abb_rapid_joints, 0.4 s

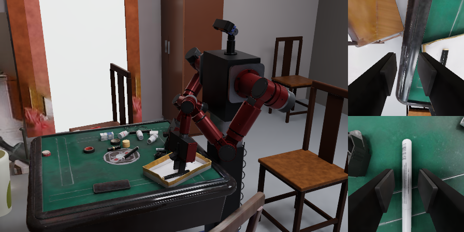R joints 136 -115 7 73 19 -106 -79, 331 -59 28, 40 -11 -91, -27 -96 0, 33. L joints -118 -96 116 -113 -4 134 -39, 424 372 125, 13 2 -99, 17 -99 1, 30. Camera 899 1615 850, -32 -88 -34, -94 34 0
T_ROB_R: MoveAbsJ [136.2,-115.0,7.0,72.8,19.3,-105.8,-78.9], vmax, fine, tool0;
T_ROB_R: g_MoveTo 33.1;
T_ROB_L: MoveAbsJ [-118.2,-95.7,116.2,-112.6,-4.1,133.8,-39.1], vmax, fine, tool0;
T_ROB_L: g_MoveTo 29.7;

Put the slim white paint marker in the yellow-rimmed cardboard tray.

T_ROB_R: MoveAbsJ [135.8,-114.6,6.3,71.6,19.2,-104.2,-78.9], vmax, fine, tool0;
T_ROB_R: g_MoveTo 33.3;
T_ROB_L: g_MoveTo 29.9;
